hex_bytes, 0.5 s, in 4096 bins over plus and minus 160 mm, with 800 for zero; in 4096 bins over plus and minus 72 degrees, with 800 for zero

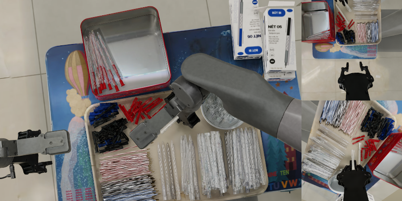R 64 1147 143, -9 99 -13, -68 3 73, 9. L -234 1093 59, 37 93 7, 18 0 -98, 45. Camera 1198, 0 99 15, 100 0 0

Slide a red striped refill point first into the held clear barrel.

60572056D8418E2ABFFFFBF495BA317746A37DC591
